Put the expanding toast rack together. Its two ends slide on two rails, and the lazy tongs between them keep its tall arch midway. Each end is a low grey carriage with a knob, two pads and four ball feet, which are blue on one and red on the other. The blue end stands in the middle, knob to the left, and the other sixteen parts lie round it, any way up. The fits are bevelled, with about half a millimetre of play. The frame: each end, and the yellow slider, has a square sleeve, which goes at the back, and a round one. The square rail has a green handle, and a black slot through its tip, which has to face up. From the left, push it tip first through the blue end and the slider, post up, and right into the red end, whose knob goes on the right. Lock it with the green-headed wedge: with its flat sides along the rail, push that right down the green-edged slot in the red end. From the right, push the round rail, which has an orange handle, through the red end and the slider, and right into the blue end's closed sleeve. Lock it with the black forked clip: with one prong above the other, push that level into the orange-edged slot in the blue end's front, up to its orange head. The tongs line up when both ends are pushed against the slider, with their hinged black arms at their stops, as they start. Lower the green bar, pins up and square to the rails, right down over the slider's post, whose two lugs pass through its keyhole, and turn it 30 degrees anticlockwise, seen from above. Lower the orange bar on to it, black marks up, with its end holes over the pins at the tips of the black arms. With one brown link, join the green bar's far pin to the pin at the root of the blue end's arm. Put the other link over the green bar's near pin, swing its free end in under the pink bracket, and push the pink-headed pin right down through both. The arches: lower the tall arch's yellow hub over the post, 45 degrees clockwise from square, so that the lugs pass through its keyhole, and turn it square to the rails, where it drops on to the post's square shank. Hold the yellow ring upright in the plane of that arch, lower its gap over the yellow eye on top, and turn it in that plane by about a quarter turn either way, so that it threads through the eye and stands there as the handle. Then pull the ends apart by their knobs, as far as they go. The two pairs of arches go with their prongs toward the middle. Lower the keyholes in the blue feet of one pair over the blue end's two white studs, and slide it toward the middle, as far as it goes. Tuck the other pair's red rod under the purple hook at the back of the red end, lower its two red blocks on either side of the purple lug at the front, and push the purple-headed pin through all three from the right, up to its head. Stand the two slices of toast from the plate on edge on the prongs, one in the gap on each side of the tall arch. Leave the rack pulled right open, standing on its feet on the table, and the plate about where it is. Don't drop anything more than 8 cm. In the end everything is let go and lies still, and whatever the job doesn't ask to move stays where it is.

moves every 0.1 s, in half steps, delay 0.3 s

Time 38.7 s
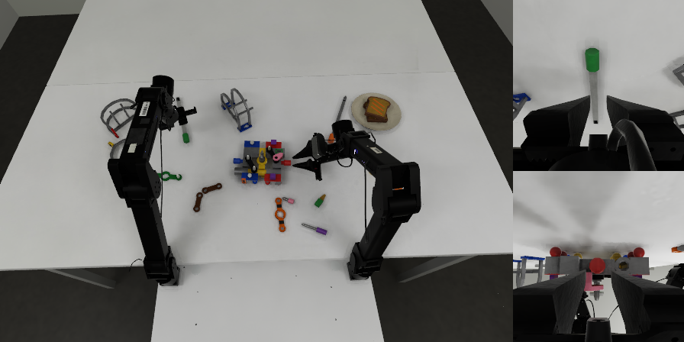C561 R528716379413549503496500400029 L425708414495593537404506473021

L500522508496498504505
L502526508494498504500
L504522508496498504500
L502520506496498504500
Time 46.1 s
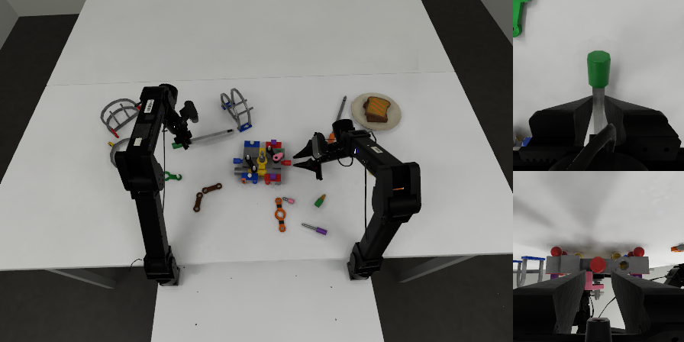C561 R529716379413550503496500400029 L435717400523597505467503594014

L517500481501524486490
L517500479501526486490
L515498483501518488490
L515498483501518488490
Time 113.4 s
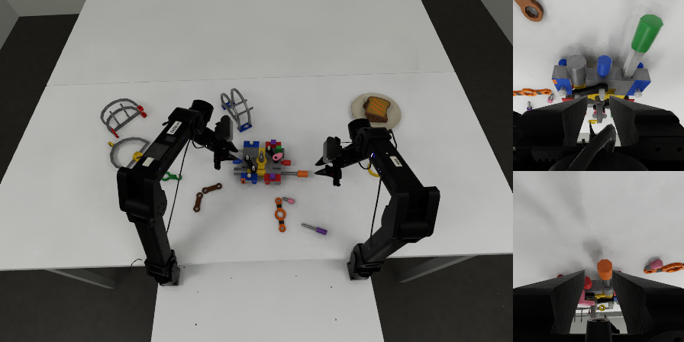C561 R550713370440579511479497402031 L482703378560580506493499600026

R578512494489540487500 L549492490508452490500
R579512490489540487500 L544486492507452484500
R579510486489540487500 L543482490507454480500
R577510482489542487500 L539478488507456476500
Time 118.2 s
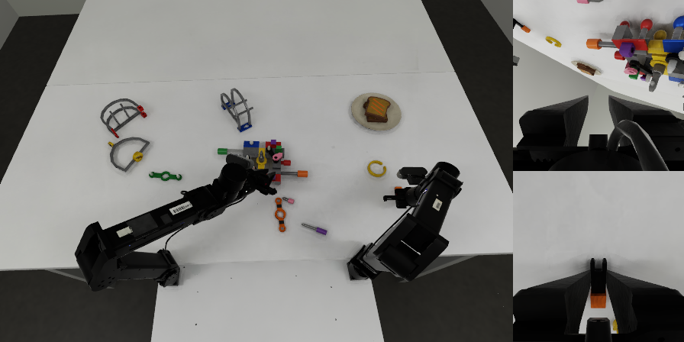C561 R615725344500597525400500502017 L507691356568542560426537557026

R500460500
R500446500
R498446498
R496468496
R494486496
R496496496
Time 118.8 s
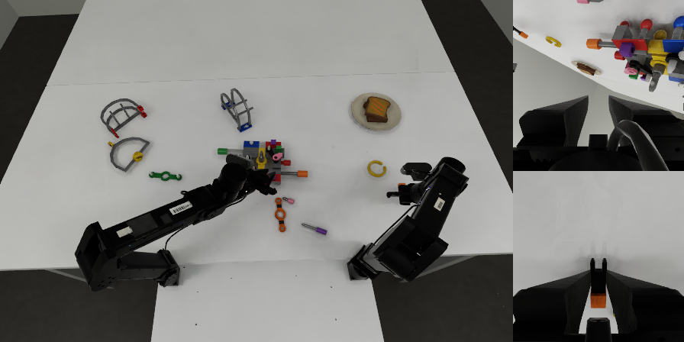C561 R615717345501597525400500503017 L507691356568542560426537557026

R498496500
R498496500
R498494500
R500496500
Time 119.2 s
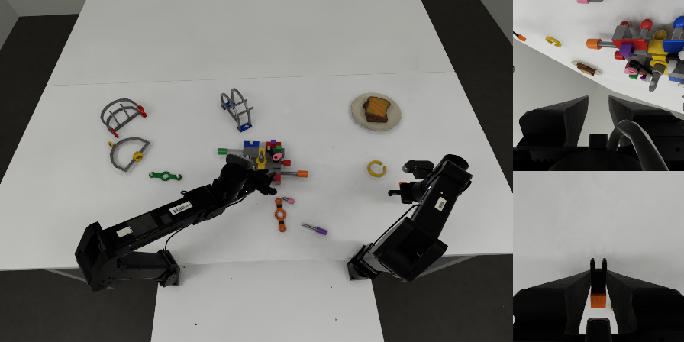C561 R615716344500597525400500503017 L507691356568542560426537557026

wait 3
R491500520506488498490
R484502537512478497490
R475502555520468495490
R471504561522464493490
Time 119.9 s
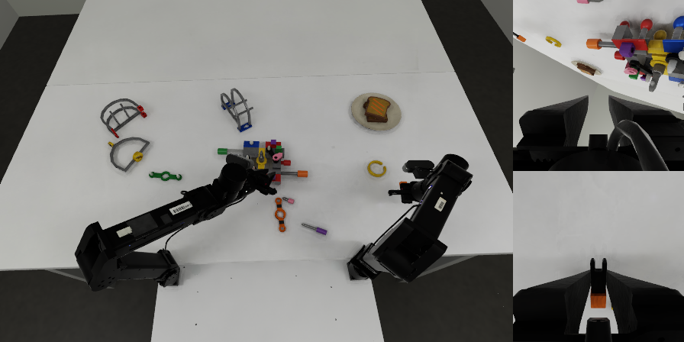C561 R614715345500597525400500501017 L507691356568542560426537557026

R467500562524462493490
R465498560524460493490
R461496558524460493490
R459496556524462495490
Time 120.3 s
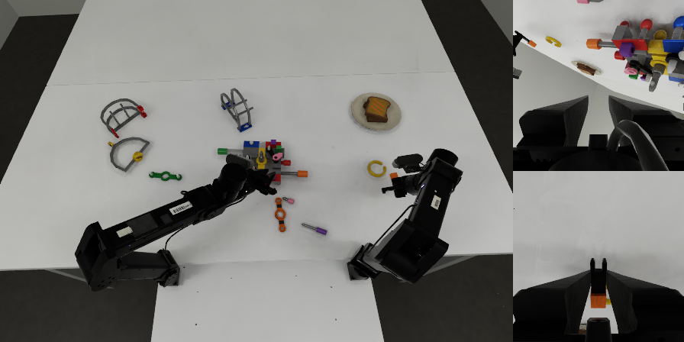C561 R609716355497593536402505481017 L507691356568542560426537557026

R455496554524462495490
R453494552524462493490
R450492550524460493490
R450492548526462495490
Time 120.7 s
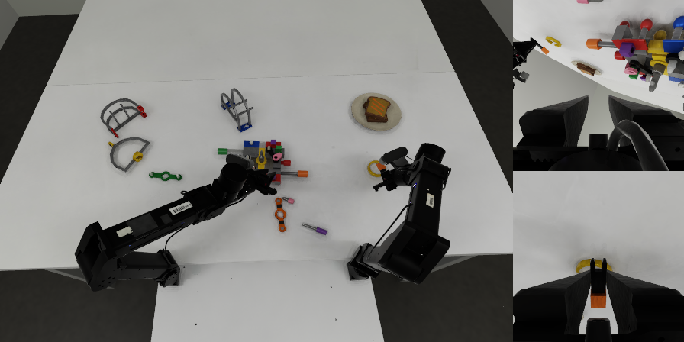C561 R602716365491587548410513459017 L507691356568542560426537557026

R446492543526462495490
R444490541524462495490
R440486537526462495490
R440488533526462495490
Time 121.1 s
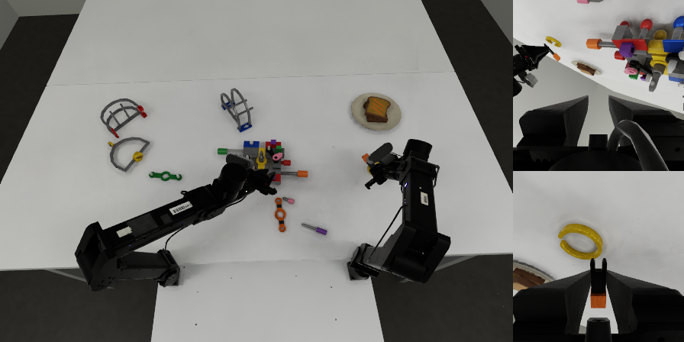C561 R591715374480579558424525440017 L507691356568542560426537557026

R439486529526462495490
R437484527526462493490
R435484523526462495490
R433484519528462495490
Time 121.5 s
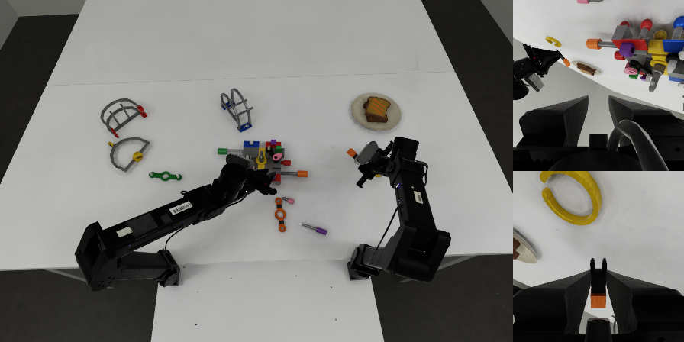C561 R581713379470572562439536429017 L508691356568542560426537557026

R433484515528462497490
R431482513528462497490
R432482509528464497490
R432482505528464495490
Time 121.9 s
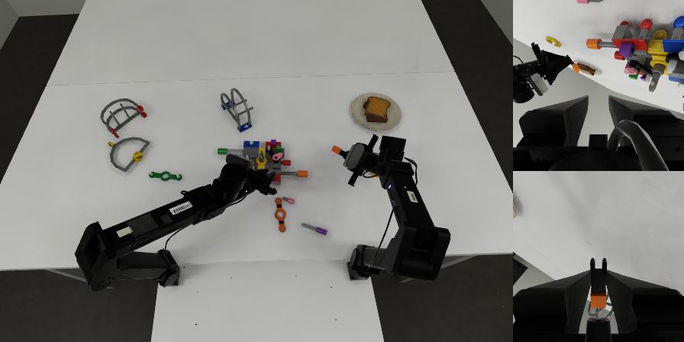C561 R569711383457563564458550424017 L508691356568542560426537557026

R432482499528464497490
R432480497528464497490
R430482491530464497490
R432482489530464497490
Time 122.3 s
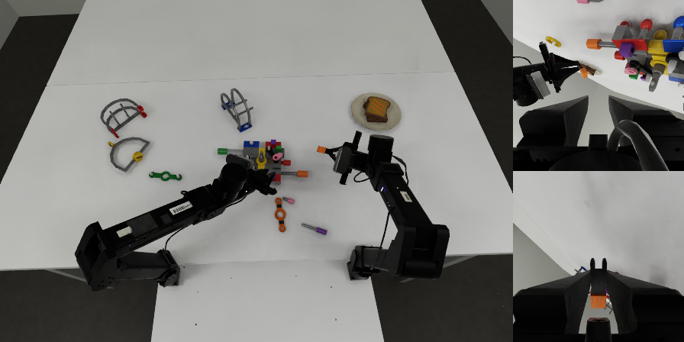C561 R555707384443553563479565427017 L508691356568542560426537557026

R433480485530464499490
R435478481530466499490
R459488486520478501490
R467490486518480501490 L513504513
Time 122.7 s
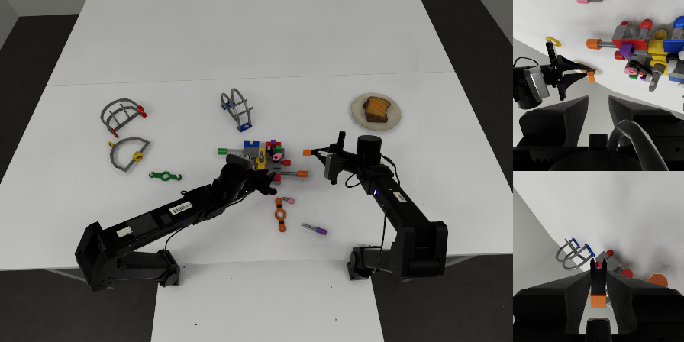C561 R542704381430543557496577437017 L508691356568542560426537557026

R463488484518480501490 L523506523502500498500
R461488482518478501490 L523504525
R475492489512486501490 L515498517
R483496489510488500490 L513500515
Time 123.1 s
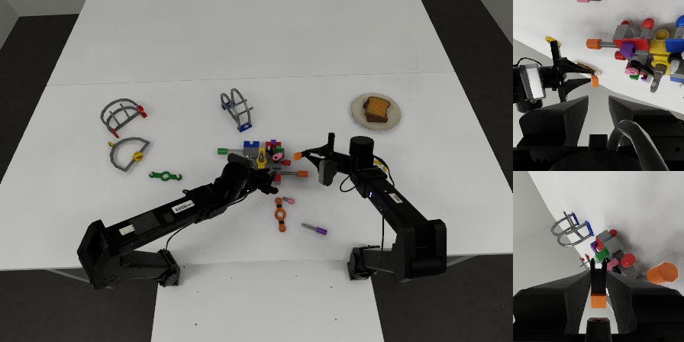C561 R535702379423537552504584446017 L510692358567542560426537557026

R483498489508490500490 L513504515
R483496489508490500490 L513508513
R484496491508490500490 L512504511
R486498491506492500490 L512504511
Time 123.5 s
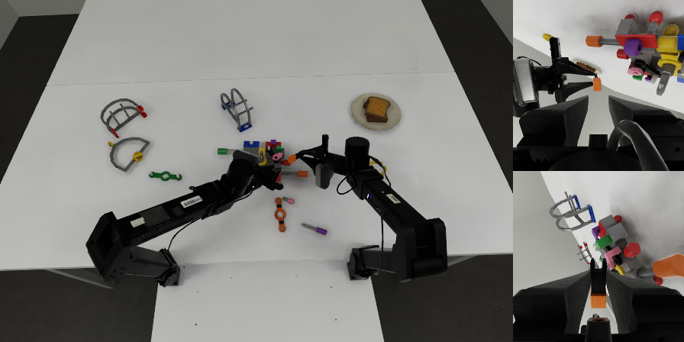C561 R531701377420534549507587450017 L513693361568542561426537557026

R486498491506492500490 L512504511
R486498491506492502490 L510504510
R490498494506494502490 L506502506
R494500496 L504500504
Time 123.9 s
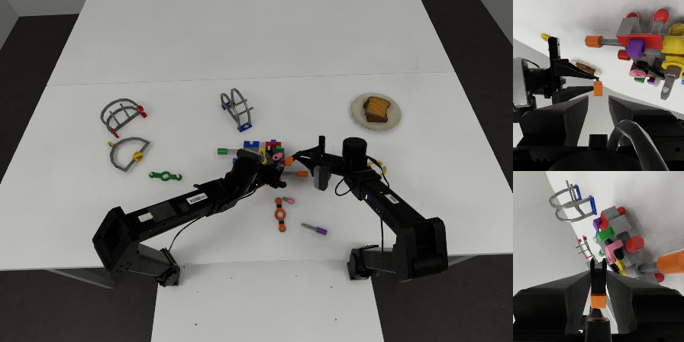C561 R529700376417532546509589455017 L515694363568542561426537557026

hold
hold
hold
hold
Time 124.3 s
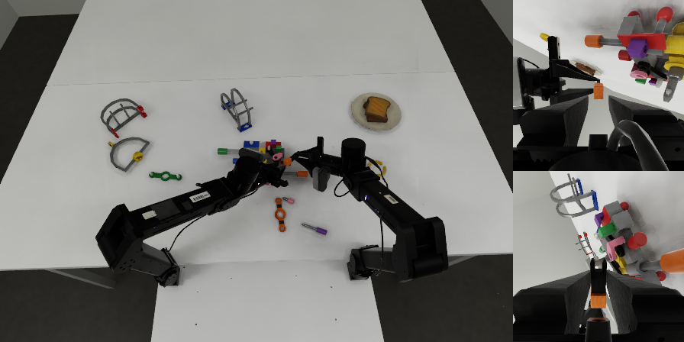C561 R528700376417531546509589456017 L516694363568541561426537557026

hold
hold
hold
L508504508
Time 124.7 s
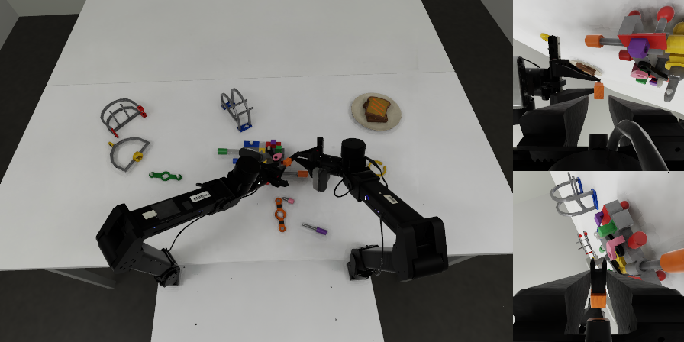C561 R528700375416531545509590457017 L516694363568541561427537557026

L513508515
L515508513
L514506511
L512504509
L510506508
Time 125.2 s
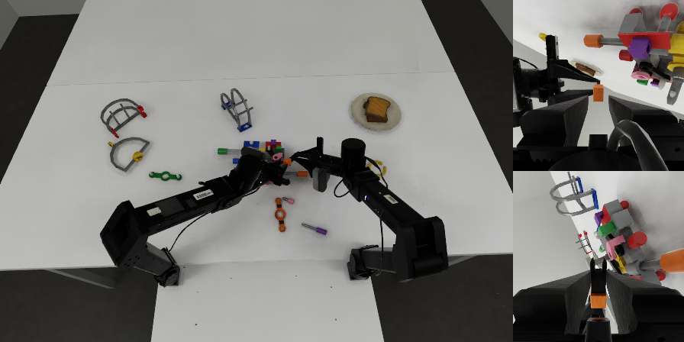C561 R528700375416531545509590457017 L518696366568542561427537557026

L510506508
L510506508
L508504506
L504502504
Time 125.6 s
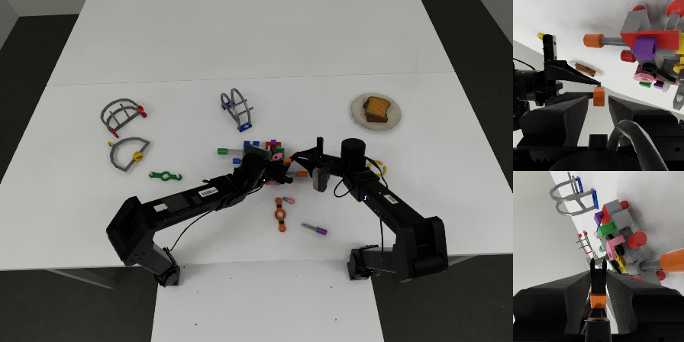C561 R528700375416531545509590457017 L520697367568541561427537557026

hold
L500502500502500500474
L500502500502500500474
L500502498500500500487
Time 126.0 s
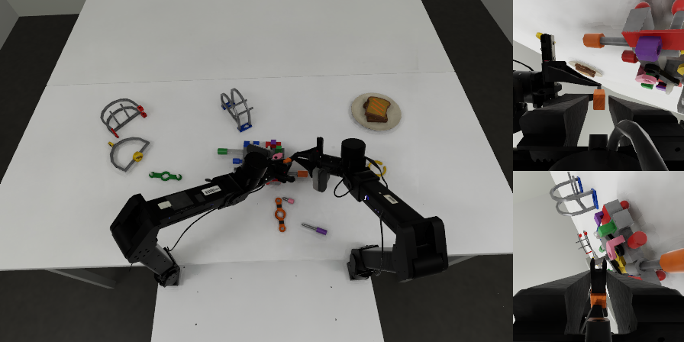C561 R528700375416531545509590457017 L521697368568541561427537557020

L502502498500500500487
L500502498500500500487
hold
hold
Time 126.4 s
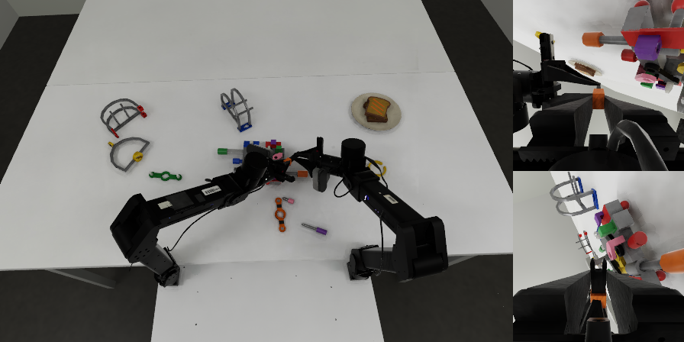C561 R528700375416531545510590457017 L521697368568541561427536557013

hold
hold
R500500500498500500514
R500500500498500500513
R500500500500500500510
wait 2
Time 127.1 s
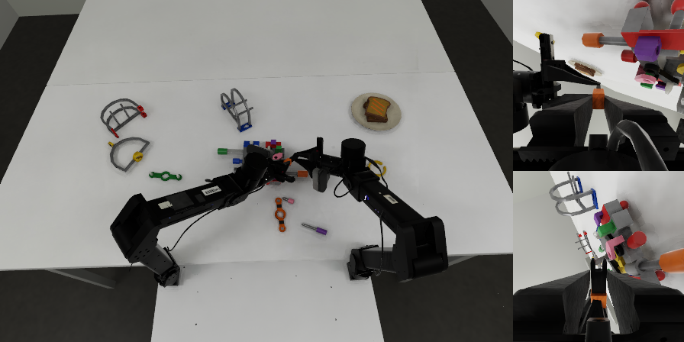C561 R528700375416531545510590456028 L521697368568541561427536558013

hold
R516494493
R531490485
R537488478
R537492476
R518502491486500499500 L497510478504490504490
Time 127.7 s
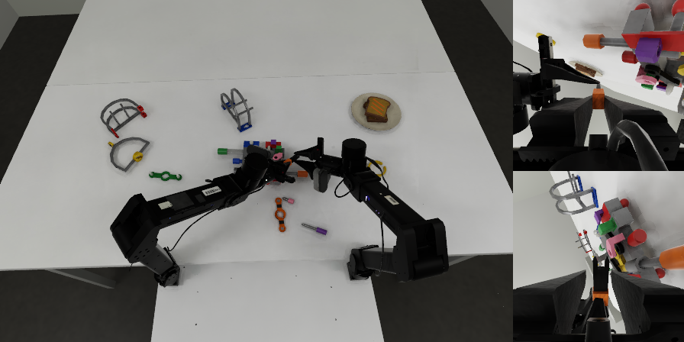C561 R531698373416530545509590457029 L521697368568541561427536557013

R502512508474502499500 L494520454508480508490
R493516518466506498500 L487520439512476511490
R493520520460508496500 L477516443516472509490
R493522518458510496500 L464512448518470507490
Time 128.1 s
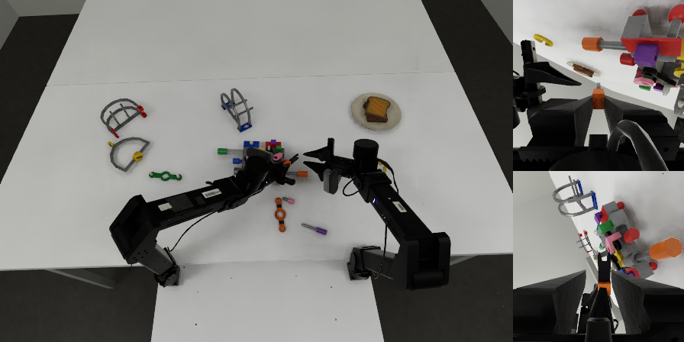C561 R534698373416535543509585448029 L520701361562542566422531553013

R493524516458510496500 L456512450520470505490
R493524514458510496500 L448514461520468505490
R493526512458510494500 L444518467520468505490
R494526510456510492500 L439524477520468507490
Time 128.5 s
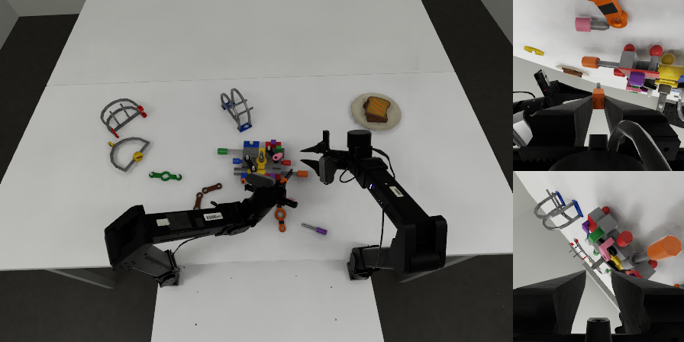C561 R532701377419546536507569428029 L514704350547537580412520543013

R492526508456510492500 L437528483518470507490
R494528504458510490500 L434532493516472507490
R494528502458510490500 L436536497514472507490
R494526502460512490500 L438532499514474507490
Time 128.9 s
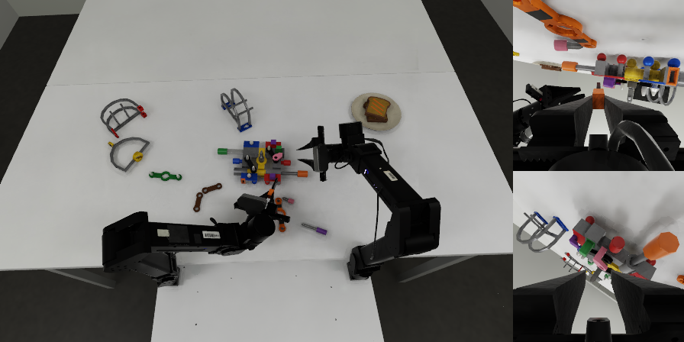C561 R531705380422556528505550414029 L505709346532530590405512530013

R496524498464510490500 L444524499514478507490
R498518498474508491500 L456516500512484505490
R498514496478506491500 L462512498510486502490
R498512496482504493500 L466508498508488502490
